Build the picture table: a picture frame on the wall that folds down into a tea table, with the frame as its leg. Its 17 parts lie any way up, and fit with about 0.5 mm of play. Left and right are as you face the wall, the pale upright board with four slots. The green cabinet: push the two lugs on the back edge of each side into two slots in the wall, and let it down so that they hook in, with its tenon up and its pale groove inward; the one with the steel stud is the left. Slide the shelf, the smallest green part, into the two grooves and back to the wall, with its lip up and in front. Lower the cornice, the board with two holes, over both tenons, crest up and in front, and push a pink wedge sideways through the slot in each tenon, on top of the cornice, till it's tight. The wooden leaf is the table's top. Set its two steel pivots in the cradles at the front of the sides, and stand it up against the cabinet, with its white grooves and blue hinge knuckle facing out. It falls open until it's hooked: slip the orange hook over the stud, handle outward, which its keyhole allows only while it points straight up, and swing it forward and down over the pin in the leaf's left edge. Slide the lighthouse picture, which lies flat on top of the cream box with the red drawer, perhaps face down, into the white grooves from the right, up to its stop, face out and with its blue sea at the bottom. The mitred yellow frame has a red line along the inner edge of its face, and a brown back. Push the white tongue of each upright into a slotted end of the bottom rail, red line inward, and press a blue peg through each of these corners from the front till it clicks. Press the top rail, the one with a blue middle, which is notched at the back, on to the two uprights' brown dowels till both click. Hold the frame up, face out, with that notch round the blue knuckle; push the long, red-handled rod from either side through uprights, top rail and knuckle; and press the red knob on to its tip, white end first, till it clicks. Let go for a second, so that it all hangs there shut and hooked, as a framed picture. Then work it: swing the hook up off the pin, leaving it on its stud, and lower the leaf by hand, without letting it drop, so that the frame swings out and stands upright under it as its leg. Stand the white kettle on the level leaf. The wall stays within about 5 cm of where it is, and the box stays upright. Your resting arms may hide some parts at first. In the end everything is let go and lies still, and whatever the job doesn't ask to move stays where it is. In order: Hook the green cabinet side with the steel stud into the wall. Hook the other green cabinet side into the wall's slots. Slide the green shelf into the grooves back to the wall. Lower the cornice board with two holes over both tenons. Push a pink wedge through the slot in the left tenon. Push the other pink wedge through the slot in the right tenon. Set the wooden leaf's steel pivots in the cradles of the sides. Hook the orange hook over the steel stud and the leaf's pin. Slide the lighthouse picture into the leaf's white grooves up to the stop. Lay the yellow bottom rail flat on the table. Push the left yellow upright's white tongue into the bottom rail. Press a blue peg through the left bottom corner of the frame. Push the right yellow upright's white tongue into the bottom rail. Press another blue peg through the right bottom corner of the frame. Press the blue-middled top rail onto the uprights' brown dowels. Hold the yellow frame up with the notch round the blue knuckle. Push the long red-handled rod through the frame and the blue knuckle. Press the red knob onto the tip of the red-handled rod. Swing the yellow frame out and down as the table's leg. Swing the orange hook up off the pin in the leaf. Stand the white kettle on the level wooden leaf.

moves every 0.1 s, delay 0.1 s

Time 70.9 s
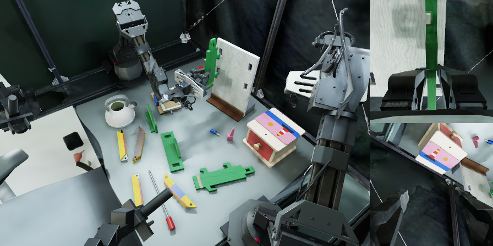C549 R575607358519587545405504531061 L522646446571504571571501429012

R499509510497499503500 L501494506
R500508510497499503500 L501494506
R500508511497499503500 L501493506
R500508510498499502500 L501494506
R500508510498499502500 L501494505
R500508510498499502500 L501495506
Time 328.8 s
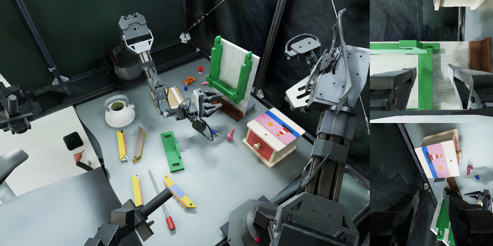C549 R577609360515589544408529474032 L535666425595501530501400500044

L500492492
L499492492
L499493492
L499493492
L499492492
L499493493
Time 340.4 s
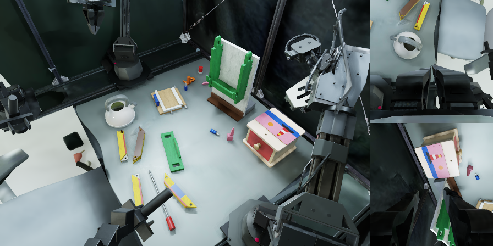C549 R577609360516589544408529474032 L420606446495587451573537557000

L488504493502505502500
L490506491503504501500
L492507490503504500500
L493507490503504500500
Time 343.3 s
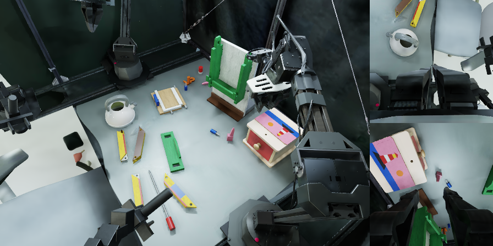C549 R555631378496599511405499470032 L418605447492586450574539555000

R468520509490498502500 L494507489503504500500
R477512506494499502500 L494507489503504499500
R476512504493499501500 L495507489503503499500
R473516503492500500500 L495508488503503499500
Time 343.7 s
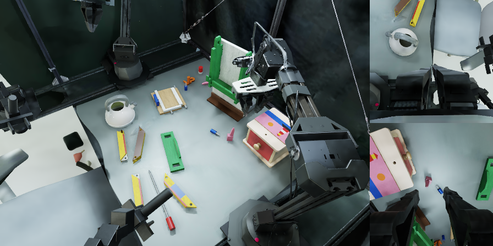C549 R547639380494600499405494470032 L418605447492586450574539555000

R466521503490499500500 L495508488503503499500
R475512502494498500500 L495507488503503499500
R476512501494498500500 L495507489503503499500
R473515500492499499500 L495507489503503499500
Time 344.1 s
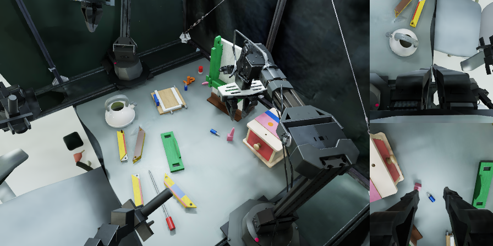C549 R538646381494599488405491471032 L418605447492586450574539555000

R467520499490499498500 L494507489504504499500
R475511499494499499500 L494508489504504499500
R475512498494499498500 L494507489503504499500
R474515497493499497500 L494507489503503500500
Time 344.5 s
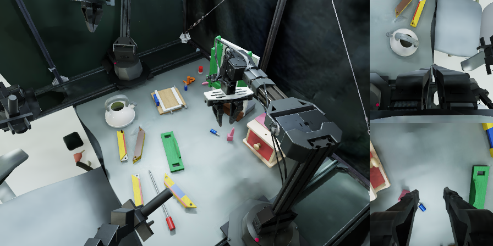C549 R529653381497597477404490473032 L418605447492586450574539555000

R467520494492498496500 L494507488503503500500
R476511495495498498500 L494507488503504499500
R476511495495498497500 L495507489503503499500
R473514496494499496500 L495507489503503499500
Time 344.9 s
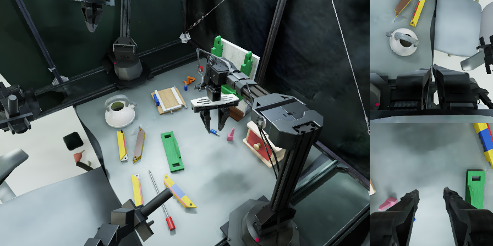C549 R521661379502594467404492473032 L418605447492586450574539555000

R467519494492499495500 L495507489503503499500
R475511495495498497500 L495507488503503499500
R476510497496498497500 L495507488503503499500
R473513499496499496500 L495507489503503499500
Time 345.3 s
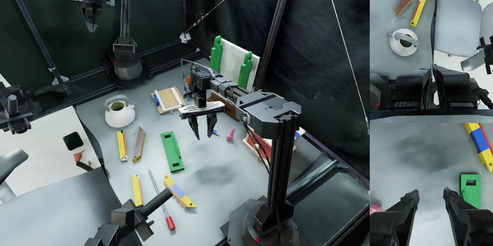C549 R512668378507591459404496474032 L418605447492586450574539555000

R466517498495499495500 L494506489503504499500
R475509498497498497500 L494507488503504499500
R476507506498498499500 L494507489503504500500
R473507514499499499500 L494507489503503500500
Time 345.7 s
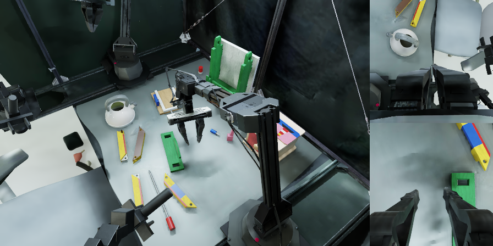C549 R503675378512587453404499473032 L418605447492586450574539555000

R470509517499499499500 L495507488503503499500
R476504511 L495507489503503499500
R481500511 L495507488503503499500
R484499513 L495507488503503499500
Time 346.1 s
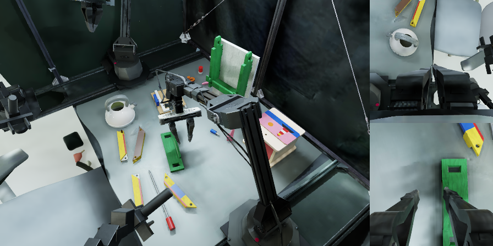C549 R496680383514586451404501473032 L418605447492586450574539555000

R484498513 L495507488503503499500
R486497510 L494506489503503499500
R487496508 L495507488503503499500
R489494507 L494507489503504500500
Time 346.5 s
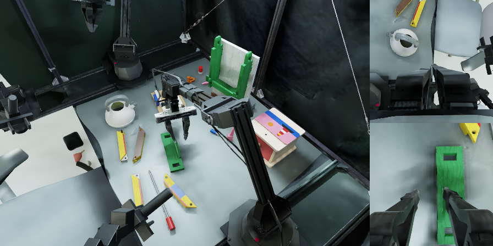C549 R492683387514586451404501473032 L418605447492586450574539555000

R490493506 L494506489503504500500
R490492505 L495506489503503499500
R491493505 L495507489503503499500
R490492505 L495507488503503499500
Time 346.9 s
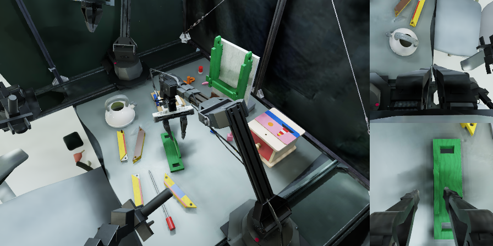C549 R490684389514586451404501473032 L418605447492586450574539555000

R492491504 L495506489503503499500
R494489501 L495507489503503499500
R495489500 L495507488503503499500
R495489500 L494507488503504499500
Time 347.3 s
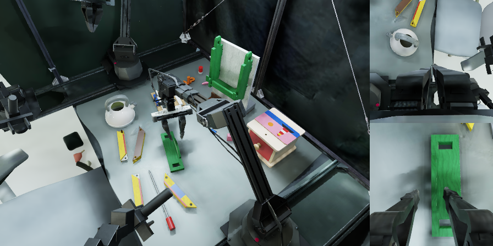C549 R489685389514586451404501473032 L418605447492586450574539555000

R496488501 L494507488503504499500
R496489500 L494506489503503500500
R496489500 L494507488503503500500
R495488500 L495507488503503499500
R496488500 L495507488503503499500
R496489500 L495507488503503499500
R496489500 L495507488503503499500
R495489500 L495507488503503499500
R496489501 L495506489503503499500
R496489500 L494507488503503499500
R496488500 L494507488503503500500
R496488500 L494506489503504500500
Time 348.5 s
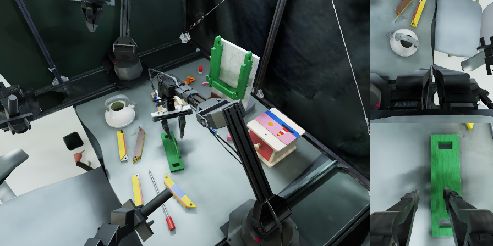C549 R489685389514586451404501473032 L418605447492586450574539555000

R496488500 L494507489503504499500
R496488500 L495507488503503499500
R496488500 L495506489503503499500
R496489500 L495507488503503499500
R496489501 L495507488503503499500
R497489501 L494506489503504499500
R497490501 L494507488503504499500
R497490500 L495507488503503499500
R497490501 L495507488503503499500
R498496497 L495506489503503499500
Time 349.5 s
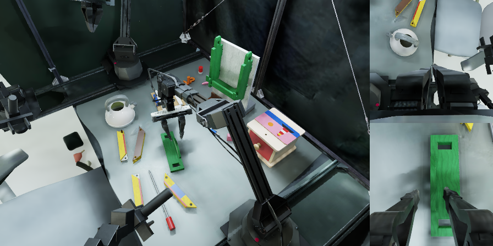C549 R489685389514586451404501473032 L418605447492586450574539555000

R499501495 L494506489503504500500
R499503492 L494507488503503500500
R500500492 L494506489503503499500
R500498493 L495506489503503499500
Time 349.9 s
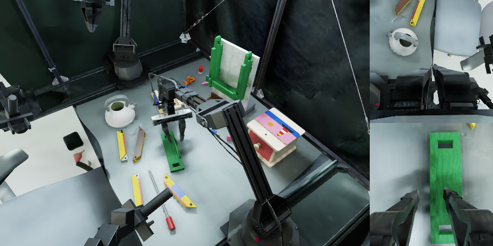C549 R489689387515586451404501473032 L418605447492586450574539555000

R499495494 L495507488503504499500
R499493496 L495507488503503499500
R498493496 L495506489503503499500
R499493496 L495507489503504499500
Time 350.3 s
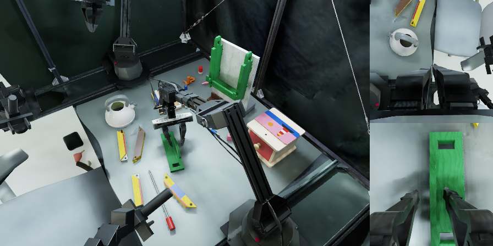C549 R490692386514586451403501474032 L418605447492586450574539555000

R499494495 L494507489503504499500
R499493495 L494506489503504499500
R499493496 L495506489503503499500
R499492496 L495506489503503499500
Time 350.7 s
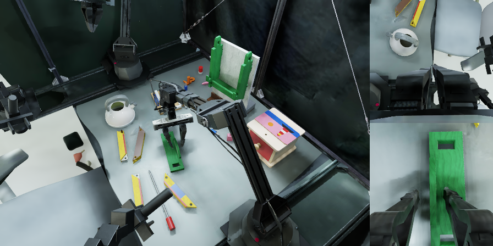C549 R490692386514587452403501474032 L418605447492586450574539555000

R499492496 L495507488503503499500
R499493496 L494506489503504499500
R498492497 L494507489503504499500
R499492497 L494507489503503500500
R498492497 L494507488503504500500
R499493496 L495507488503503499500
R498493497 L495507488503503499500
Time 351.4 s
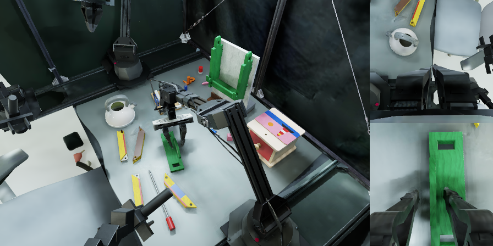C549 R490692386514586452403501474032 L418605447491586450574539555000

R498492497 L495507489503503499500
R499492497 L495506489503503499500
R498492497 L495507488503503499500
R499493497 L495506489503503499500
R497488495501497501500 L494507488503504499500
R496483494502496501500 L494507488503504499500
R496484494502496501500 L494506489503503499500
R496485496502497502500 L495506489503503499500
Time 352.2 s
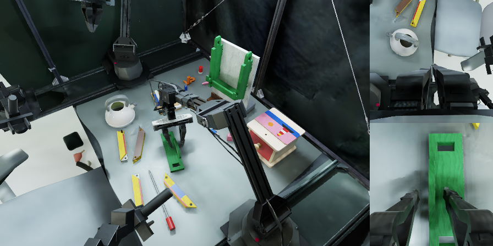C549 R489691385515587452404501472032 L418605447492586450574539555000

R499487498 L494507488503504499500
R500488499 L494507489503504500500
R500491500 L494506489503503500500
R501494501501500501500 L495506489503503499500
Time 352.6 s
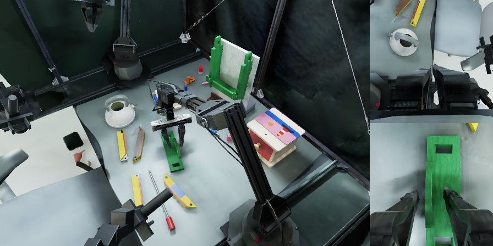C549 R489691384515587452404501472032 L418605447492586450574539555000

R502495502 L495507488503503499500
R503496502500501500500 L495507488503503499500
R502496501 L495507488503503499500
R502496501 L495507488503503499500
R501495502 L495507488503503499500
R501495502 L494507488503503500500
R502495502 L495505491502503500500
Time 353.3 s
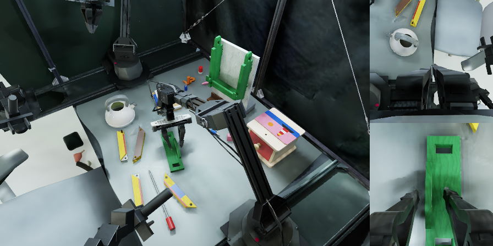C549 R489692384515586452404501472032 L418606446492587451574538556000

R501494502 L496504492502503499500
R502494502 L496504492502503499500
R501494502 L497505493502503499500
R501495502 L496504493502503499500
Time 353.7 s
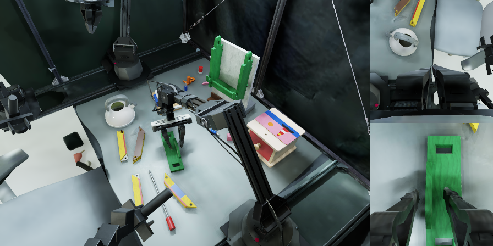C549 R489692384515586452404501472032 L417606446492587451574538555000

R500495502 L496504493502503499500
R499495501 L496504493502503499500
R499496502 L496504493502503499500
R499495501 L496504493502503499500
R500496501 L496504493502503499500
R499495502 L496504493502503499500
R499496501 L496504493502503499500
R499496501 L496504493502503499500
R499495501 L496503493502503500500
R499495502 L495504493502503500500
R499495501 L496504493502502499500
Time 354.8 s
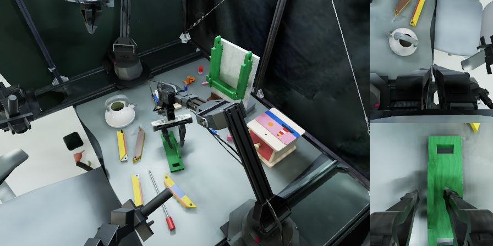C549 R489692384515586451404501472032 L417606446491587451574539555000

R499495501 L497503493
R499495502 L497503493
R499495502 L496504493502503500500
R498492502502500502500 L496504492502503500500
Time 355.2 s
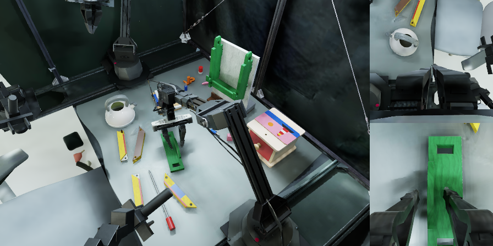C549 R489692384515586451404501472032 L417606446491587451574538555000

R496489502503499503500 L497504493
R496489502503499503500 L497503492
R498491502 L498504493
R499493500 L498503493
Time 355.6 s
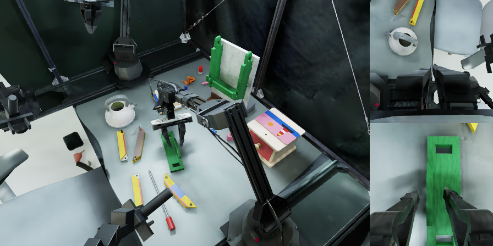C549 R489690385514587453404500472032 L417606446491587451574538555000

R499494500 L498504493
R499495500501499501500 L498503492
R501498499500500500500 L498503493
R501497499 L498504493
R500497500 L498504493
R500497500 L497504493
R500497500 L498504493
R500498500 L498503492
R500497500 L498504492
R500498500 L498504493
R500498500 L498503493
R500498500 L498504493
R500497499 L498504493
R500498500 L497503492
R500498500 L498503493
R500498500 L498504493
R500498500500499500468 L498503493
R500498500500499500468 L498504493
R500498500501500500482 L498504493
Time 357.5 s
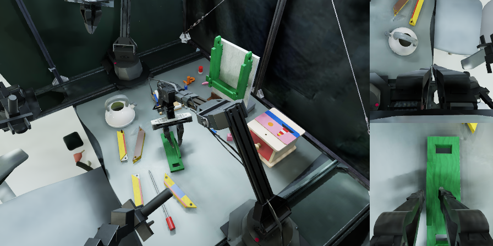C549 R489690385514587452404500472008 L417606446491587451574538555000

R499498501501500501493 L498504493
R499498500501499501493 L498503493
R499498500501499500493 L498504493
R499498500 L498502494
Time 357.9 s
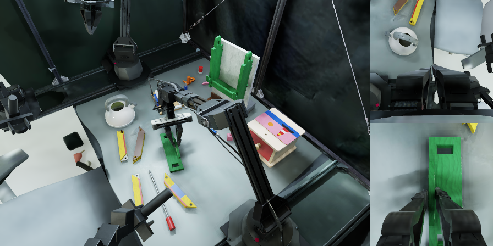C549 R489690385514587452404500472008 L417607446491587452575538555000

R500498500 L498501495
R500498500 L498501495
R500498500 L498501495
R500498501 L498501495
R500498501 L498501495
R500498500 L499500496
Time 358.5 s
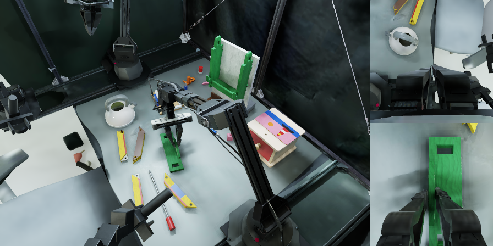C549 R489690385514587452404500472008 L417607445491588453575537555000

R500498501 L499500497
R500498500 L499500497
L499500497
R500498500 L498500497
R500498500 L498500497
R500498500 L499499497
R499497501 L499499497
R500498500 L499499498
R500498500 L499499498
R500498501 L499499498
L498499498
R500485500 L498499498
R500472500500500500493 L499499498
R500461505503505499493 L499499498
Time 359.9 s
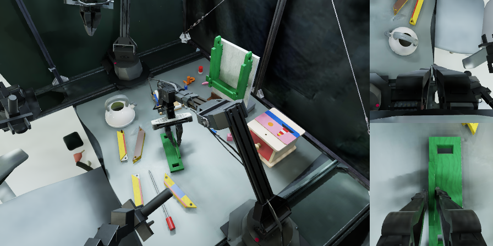C549 R489688384515586451404501472008 L417607445491588453575537555000

R499457510505510499493 L499499498
R499463516508516499493 L499499498
R500468519509519498493 L499499498
R501472520510521498493 L499499498
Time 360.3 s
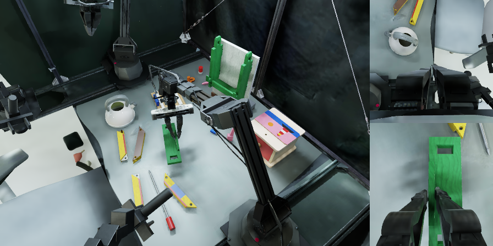C549 R489678388510589455401506489008 L417607445491588453575537555000

R500472520510521498493 L499499498
R500471520510521499493 L499499498
R500471520510521499493 L499499498
R501470520510522499493 L499499498
